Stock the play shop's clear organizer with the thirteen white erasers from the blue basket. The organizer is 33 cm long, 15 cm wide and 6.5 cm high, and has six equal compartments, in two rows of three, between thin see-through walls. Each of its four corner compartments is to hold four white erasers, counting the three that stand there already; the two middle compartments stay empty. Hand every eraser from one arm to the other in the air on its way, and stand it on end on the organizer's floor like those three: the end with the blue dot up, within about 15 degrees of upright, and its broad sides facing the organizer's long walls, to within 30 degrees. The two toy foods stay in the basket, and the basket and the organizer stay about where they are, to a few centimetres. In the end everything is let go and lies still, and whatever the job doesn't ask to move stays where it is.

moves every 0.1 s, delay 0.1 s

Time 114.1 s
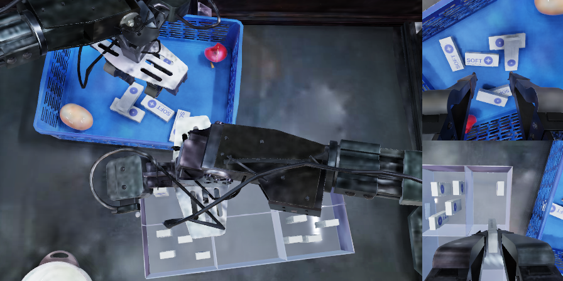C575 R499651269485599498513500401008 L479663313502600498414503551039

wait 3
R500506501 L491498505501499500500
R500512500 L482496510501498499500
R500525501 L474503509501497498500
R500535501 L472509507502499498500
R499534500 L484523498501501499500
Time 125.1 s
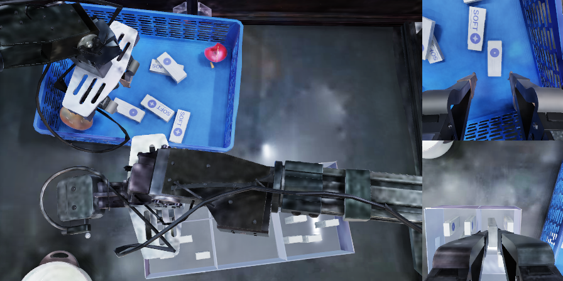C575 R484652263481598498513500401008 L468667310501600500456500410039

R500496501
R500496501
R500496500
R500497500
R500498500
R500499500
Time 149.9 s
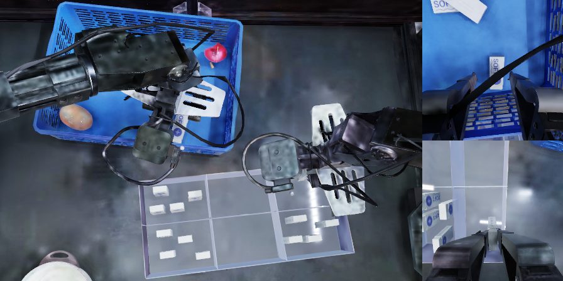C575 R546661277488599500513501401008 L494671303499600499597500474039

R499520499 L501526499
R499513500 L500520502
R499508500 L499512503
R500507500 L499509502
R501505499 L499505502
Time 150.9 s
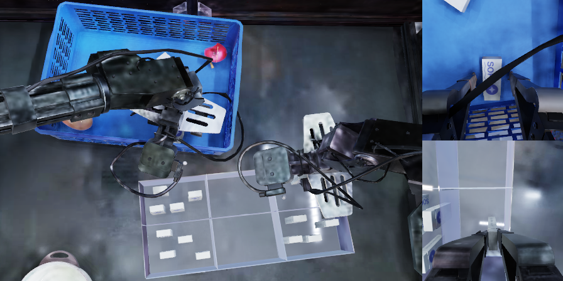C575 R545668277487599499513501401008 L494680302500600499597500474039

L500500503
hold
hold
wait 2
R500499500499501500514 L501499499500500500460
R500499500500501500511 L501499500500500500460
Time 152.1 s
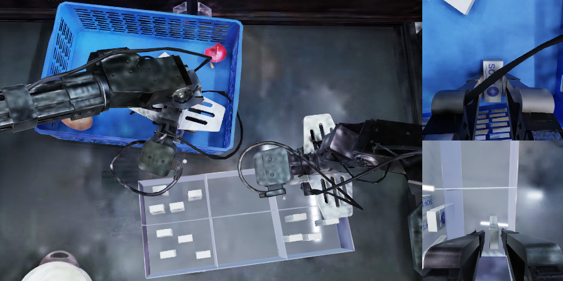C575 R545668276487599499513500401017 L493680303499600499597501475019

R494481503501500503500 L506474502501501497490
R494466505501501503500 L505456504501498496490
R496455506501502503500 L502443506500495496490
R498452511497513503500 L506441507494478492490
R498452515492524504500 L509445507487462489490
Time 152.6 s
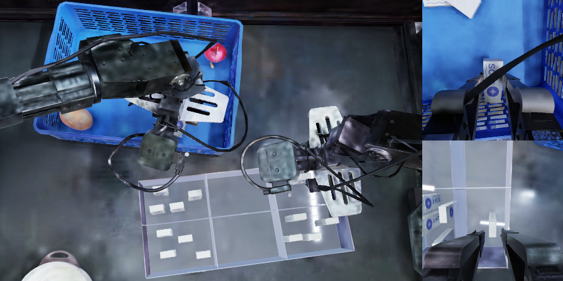C575 R545657277487599499509500400017 L495667304502600498599497484019

R498458528485537504500 L516457508481451488490
R497461537481544504500 L520465508477448489490
R496464544478548504531 L524469508474447490490
R495467547477548505531 L526473507471448490490
R494469549476547506519 L529474508468450491490
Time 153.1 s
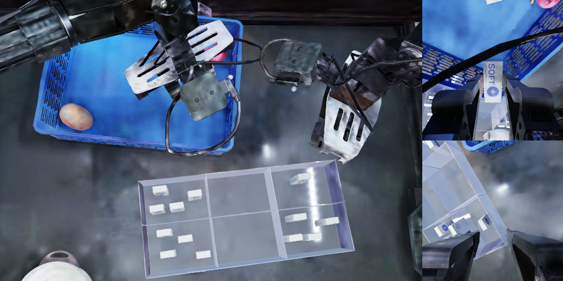C575 R545642291478596483448473419044 L502652307528593477577493563019

R493470550475547508500 L531474509466451491490
R490472551473546509500 L533475511463453492490
R489474551472545510500 L535475512461454492490
R486478548471543511500 L534472516463460492490
R483481546471542512500 L533468520467465491490
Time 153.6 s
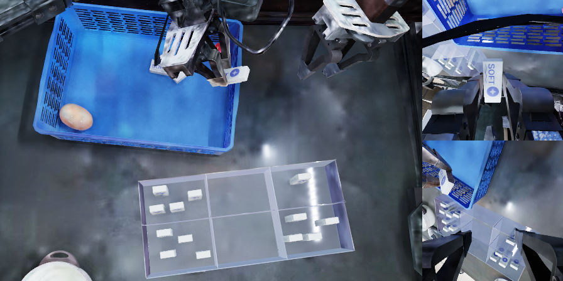C575 R542633310455584471416448482047 L514644311556574463521530593019

R479491533474535512500 L526474517476476492490
R477499521476530512500 L520482512483485494490
R474506505486518508500 L514497497490495497490
R473512492493508504500 L509507486494500500490
R478510489498501502500 L506506487
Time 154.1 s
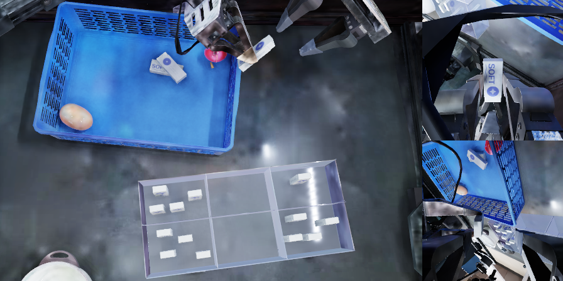C575 R533633320432567472428442538047 L523638316572559462498557582019

R481508488 L505503489
R489505493499500502483 L503501493
R493503496500501501483 L502500496
R496501498500500501489 L502499497
R497499498 L502499497
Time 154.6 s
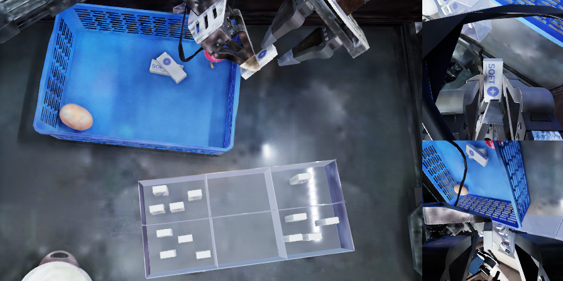C575 R528636317431566471428443539032 L524640314571558460498558582019

R498499498 L502499497
R498498498 L501499498
R498498498
R498498498
hold
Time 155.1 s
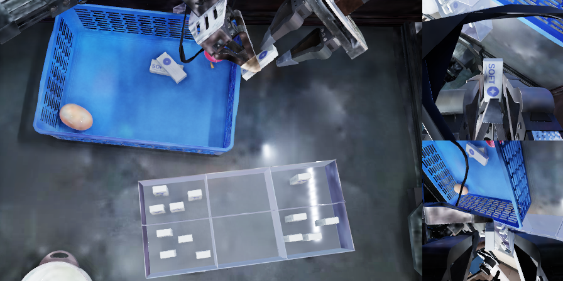C575 R527636317431566471428442539031 L524640313571558460498558581019

hold
hold
hold
R500500500501500500469
R500500500501500500469
R500500501500500500483
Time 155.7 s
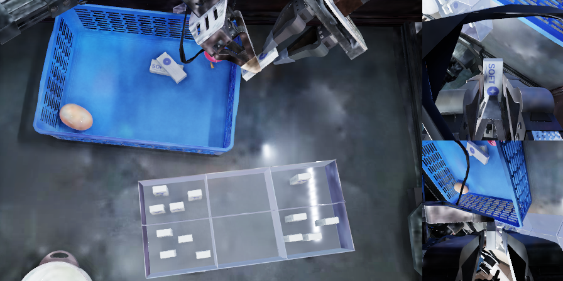C575 R527636317431566471428442539013 L524640313571558460498558581019

R501500501500500500492
R501500500500500500493
R501500501500500500493
L500499500500500500521
L500499500500500500521
L500499500500500500517
hold
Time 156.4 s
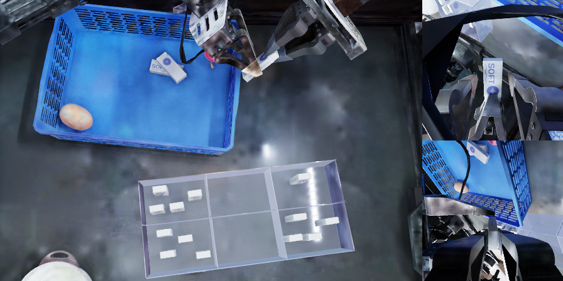C575 R527636316431566470428442539008 L524640313571558460498558581038

hold
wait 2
L493489507501499499500
L485479513502499498500
R506490506503500500493 L479477503498496504500
R513480512506499501493 L476481493494492510500
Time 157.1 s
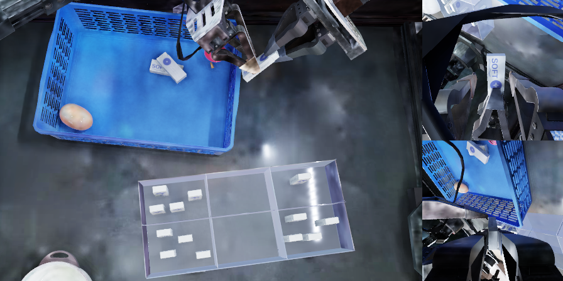C575 R527636316431566470428442539008 L521635314571558461497558581039

R522477503515487498493 L472493483487483523500
R526477492524475496493 L468500480482476533500
R528486472530463493493 L466512485481469539500
R530494459533456492493 L466518492483464541500
R527501449535451492493 L469526504487459540500
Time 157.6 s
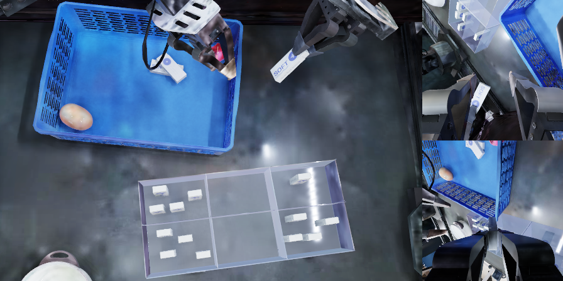C575 R538631314444577470420440497008 L510634308556575466446565554039

R526507445534449492493 L471532510490457539500
R523512444533448493493 L473535517495454536500
R522515446532448494493 L473537521498452535500
R520521448530448494493 L475543528502450531500
R518525451529448495493 L477547533505449529500
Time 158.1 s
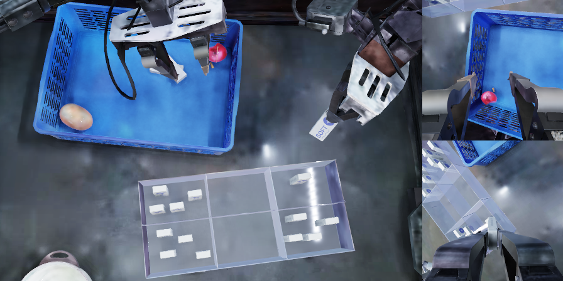C575 R549636288474595483460473412008 L497647313523596485404520479039

R512528463525454495493 L480541545507454522500
R508529474522460496493 L482534553509460516500
R505529487514475497493 L486528545507474511500
R503528494508487498493 L489525535505485508500
R503522497503495498493 L493525513501494506500
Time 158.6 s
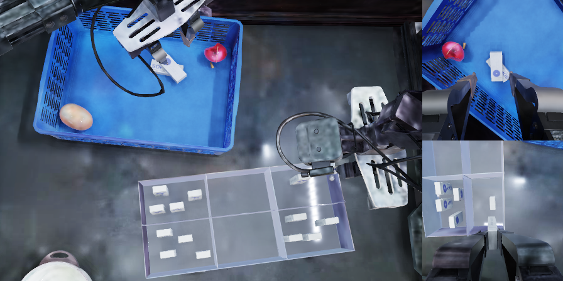C575 R553647277483599499510501401008 L492659329506600501425505434039

R503517496501497497493 L496525496499499506500
R503512495499497497493 L496520493499500505500
R502508497499498497493 L496517495499500505500
R501505499 L496514498499500504500
R501505499 L495512501500499504500
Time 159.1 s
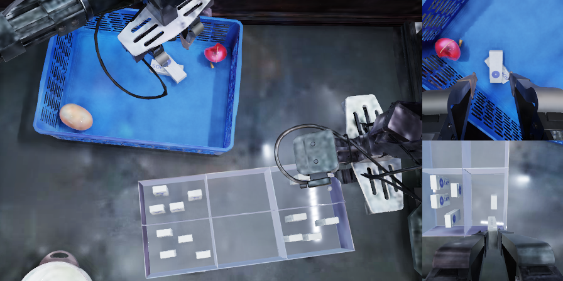C575 R553650277485599498513500401008 L492662328503600500425502434039

R501504499 L495511502500499503500
R501504499 L496510502
R501503499 L496508502
L497505501
L498504501
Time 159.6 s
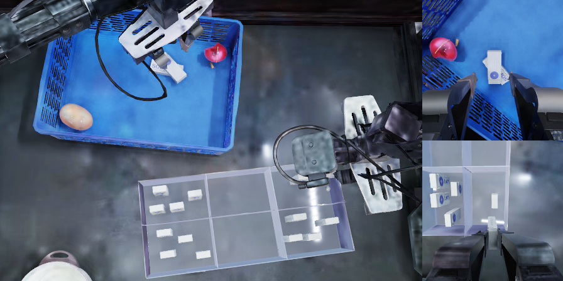C575 R554651277486599498513500401008 L491664328501600500425500434039

L498503500
hold
hold
hold
hold
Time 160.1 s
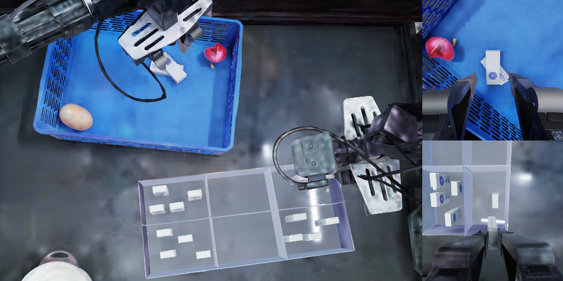C575 R554651276486599498514500401008 L491665328500600499425500434039

R500509500 L499506501
R500519500 L500513501
R499532500 L500523501
R498541500 L499530501
R498534500501500501493 L499526501
R499524500 L499520501
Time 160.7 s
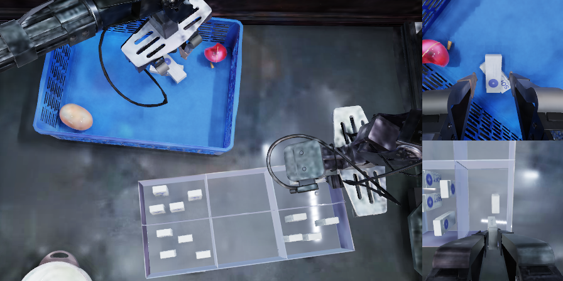C575 R554664276486599499513500401008 L491674328500600500425500434039

R499514500 L499513501
R499510500 L499509501
R500507499 L499505501
R500505499 L499503501
R500503499 L499502501
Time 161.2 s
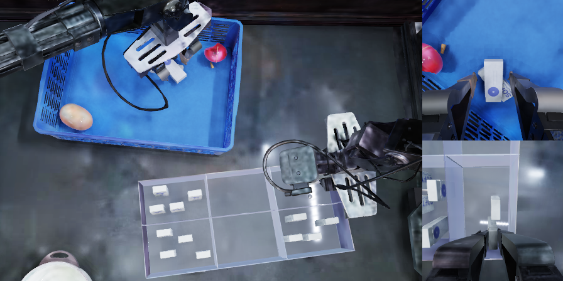C575 R553668277486599499513501401008 L491677328500600500425500434039

hold
hold
hold
hold
hold
hold
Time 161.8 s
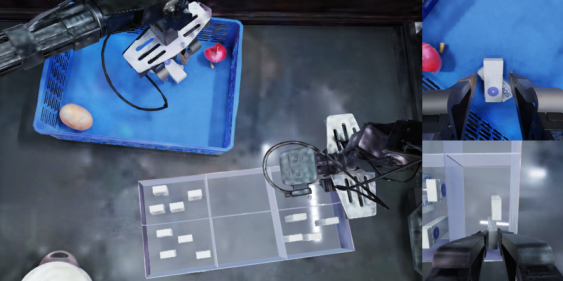C575 R553669276486599499513501401008 L490678328500600499425500433039

hold
R500500500500500500514 L500500500500500500461
R500500500500500500511 L500501499500500500461
R500500500500500500508 L500500500500500500474
L500499500500500500480
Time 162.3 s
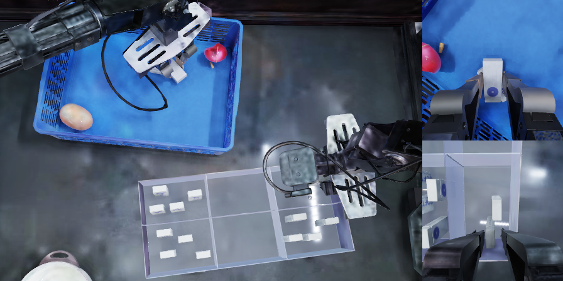C575 R553669276486599499513501401017 L490678328500600499425500433020

L500499500500500500480
L501499500500500500480
R497491502500500501500 L503486502501500498490
R494482503501500503500 L506474504502500497490
R494470505502500503500 L505459503502500497490
R496461507502501503500 L505446503502500497490
R497456509498509503500 L505448489500507495490
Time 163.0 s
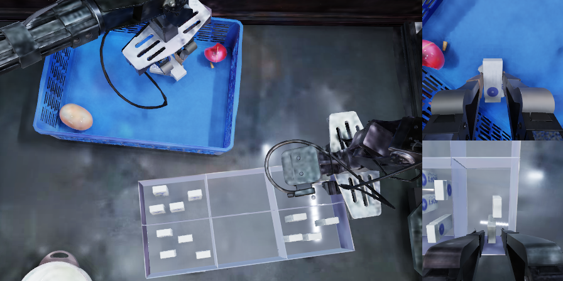C575 R553662276485599499514501401017 L491671328500600499425499434020

R498454511495517503500 L504456475497515493490
R496457523489530503500 L511460462495530487490
R494461531484538503500 L518460454493541482490
R492464540481544504531 L524460460495547475490
R491466544479545505531 L526462467497548472490
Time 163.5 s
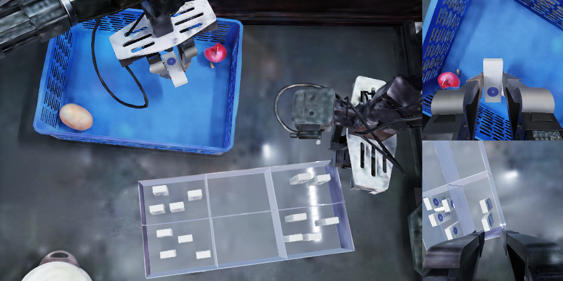C575 R552646284481597489471483406029 L495656315516598487404513474020

R489467547478545506519 L528465475501547468490
R488469548478545506500 L529468481504546466490
R486471549477544507500 L533472488508544463490
R485472549476542507500 L535475492510542462490
R483474549474541509500 L537476499514539460490
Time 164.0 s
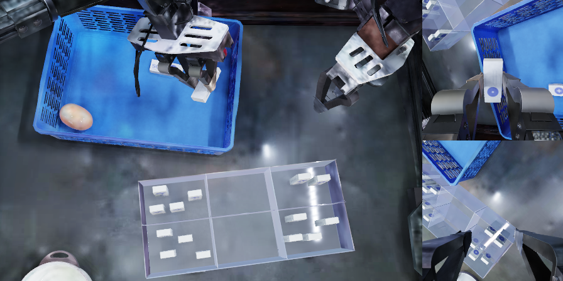C575 R547637301464590476425457450047 L506647308544585472424552539019

R482476549473541510500 L538478503517537459490
R479480544473538511500 L536474517518529462490
R477483540474536511500 L534470526518522465490
R474494522478527510500 L525475526513514474490
R472502508482520508500 L518482521508508483490
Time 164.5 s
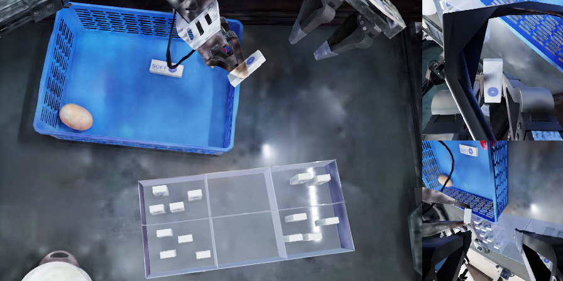C575 R538632318439573470421442521047 L520640313568563464487560579019

R475507498490511505500 L513495503502505492490
R478510492496505503500 L510504488499505497490
R484507491 L508503486499504498490
R488504493 L507498489500503498490
R493501497500500501483 L505496492
